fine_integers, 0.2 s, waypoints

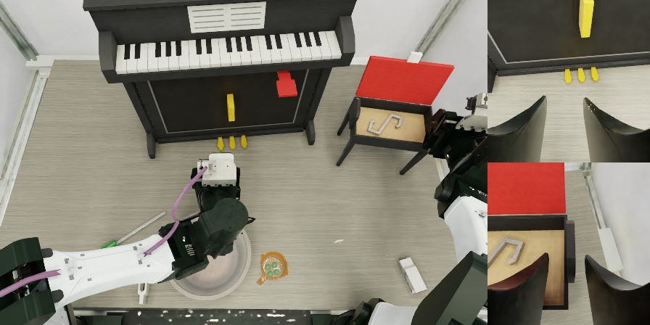R 409 -486 186, 96 -14 -26, -15 -99 -1, 40. L 318 2 168, 99 4 -13, 4 -100 -3, 40. Camera 12 -44 826, 43 -2 -90, 0 -100 2
40923,-48590,18607,24222,-1877,18594,4023,31777,210,16784,-23286,-77,-20368,4008

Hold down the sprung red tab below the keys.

37613,-48031,19996,24167,-1649,18648,3486,35180,-2230,16638,-23034,-965,-20497,4000
